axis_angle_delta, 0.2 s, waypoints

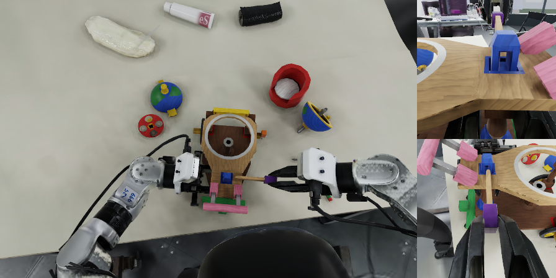R 213 -87 148, 20 84 -51, 97 -23 1, 12. L 230 -14 108, -20 -98 1, -98 20 0, 22. Camera 94 49 686, 37 -5 -93, -13 -99 0

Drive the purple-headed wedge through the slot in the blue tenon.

right position: -0.1 0.4 -0.2; rotation: -0.92 0.40 0.03 0.9; gripper: 0.0
left position: 0.0 0.0 0.0; rotation: 0.98 -0.17 0.05 0.1; gripper: 0.0
